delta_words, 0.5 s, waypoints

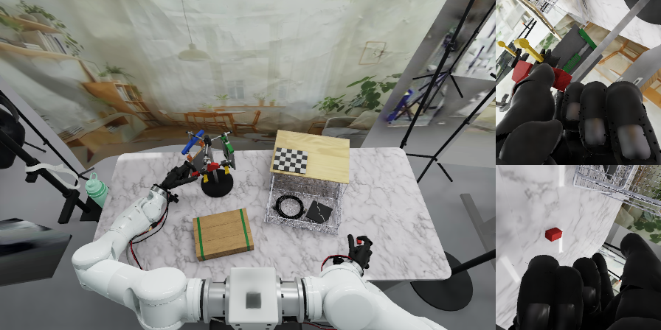R 409 1161 406, -5 8 100, -90 -44 -1, 31, tips -1 -124 193, 17 -153 191, 11 -119 114, 15 -111 103, 21 -115 96. L -253 1033 653, 97 19 13, -13 -4 99, 14, tips -22 143 198, -15 154 196, -11 118 119, -7 115 105, 2 117 92. Camera 1290, -2 83 56, 100 3 0

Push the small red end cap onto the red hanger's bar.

R right 41 down 50 near 6 tipnear 17 tipright 14 open 3t501499500 L right 0 tipaway 0 close 14t500500500i500500500m500500500l500500500
